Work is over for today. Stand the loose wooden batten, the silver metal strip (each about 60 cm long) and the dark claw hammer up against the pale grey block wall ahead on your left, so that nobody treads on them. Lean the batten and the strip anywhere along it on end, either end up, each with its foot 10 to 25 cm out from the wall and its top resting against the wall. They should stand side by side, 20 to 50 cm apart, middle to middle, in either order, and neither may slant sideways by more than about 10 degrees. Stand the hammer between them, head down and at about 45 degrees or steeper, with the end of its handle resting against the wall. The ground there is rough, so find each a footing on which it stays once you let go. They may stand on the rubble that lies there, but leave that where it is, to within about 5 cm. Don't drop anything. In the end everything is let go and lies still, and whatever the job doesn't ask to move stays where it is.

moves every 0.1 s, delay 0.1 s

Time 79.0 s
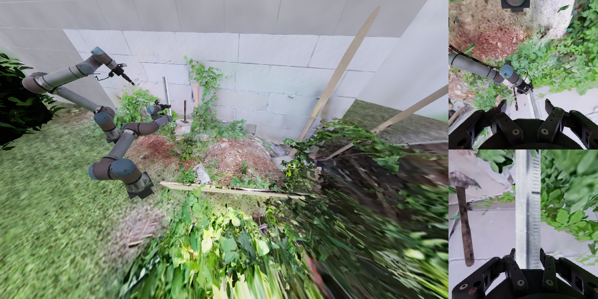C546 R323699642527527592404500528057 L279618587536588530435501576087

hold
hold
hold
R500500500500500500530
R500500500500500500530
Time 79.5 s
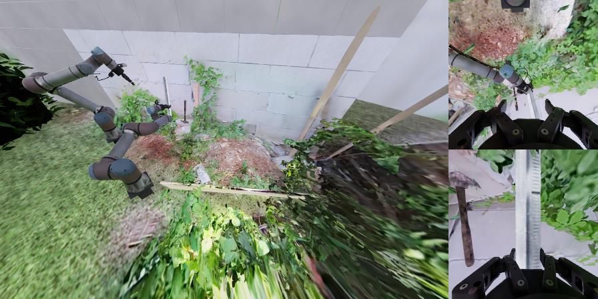C546 R323699642527527592404500528057 L279618587536588530435501576087

R500500499500500500530
R500500499500500500530
R498498492500500500524
R496495485500500500509
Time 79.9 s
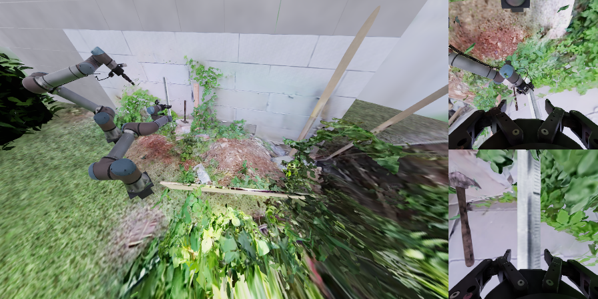C546 R323700642527527592404500528087 L279618587536588530435501576087

R491488470
R486483456
R480475438498500501500
R477467424495500501500
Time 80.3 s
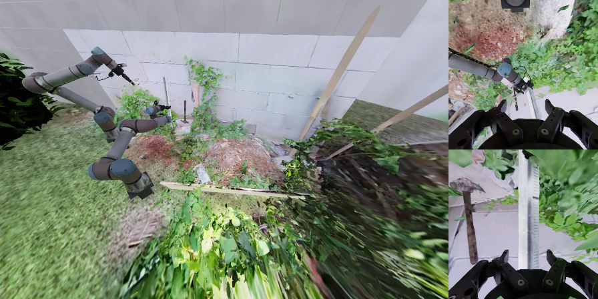C546 R321698635527528592404500528087 L279618587536588530435501576087

R477462420493500502500
R477459420490500503500
R481462429490500503500
R483466439491500503500
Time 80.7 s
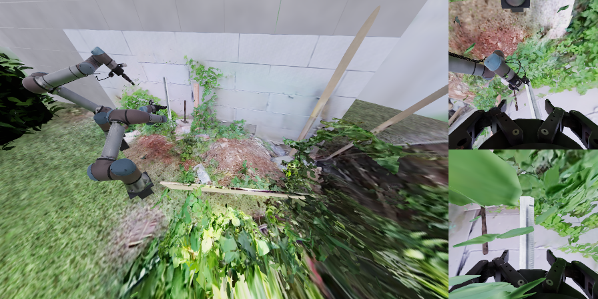C546 R315689616527534590404500528087 L279618587536588530435501576087

R487474453492500502500
R490480464494500502500
R493486476496500501500
R495491485
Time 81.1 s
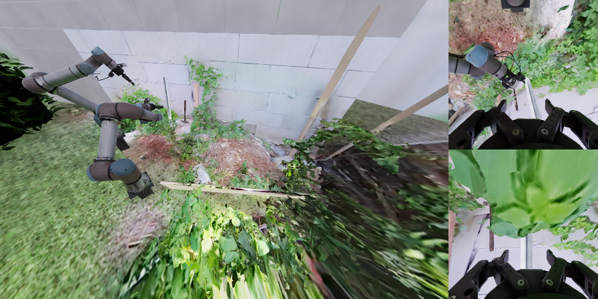C546 R312683606526540588404500528087 L279618587536588530435501576087

R497494492
R498496495
R499497497
R499497498
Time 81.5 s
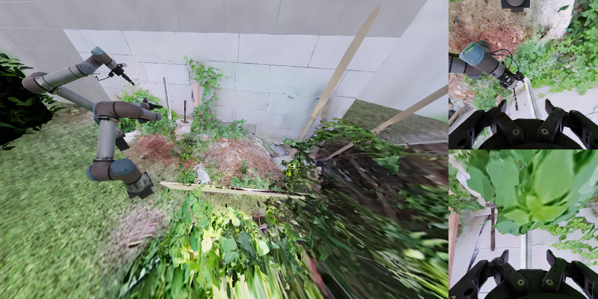C546 R312682604526541587404500529087 L279618587536588530435501576087

R499498499
R499498499
R499498499
R499498499
R499498499
R499498499
R499498499
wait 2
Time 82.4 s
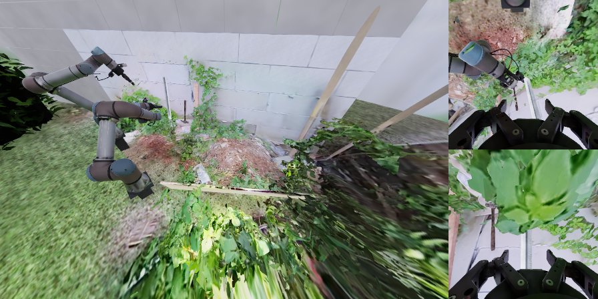C546 R312682604526541587404500528087 L279618587536588530435501576087

hold
hold
hold
hold
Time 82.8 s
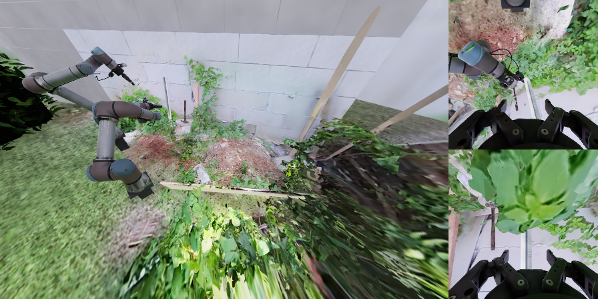C546 R312681604526541587404500528087 L279618587536588530435501576087

hold
hold
hold
hold
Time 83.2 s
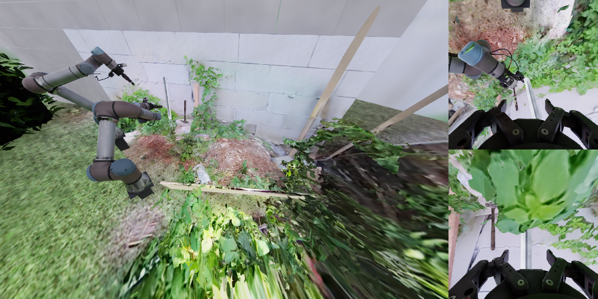C546 R312681604526541587404500528087 L279618587536588530435501576087

hold
hold
hold
hold
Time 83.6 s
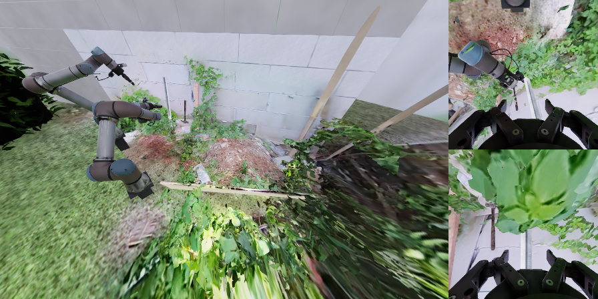C546 R312681604526541587404500528087 L279618587536588530435501576087

done
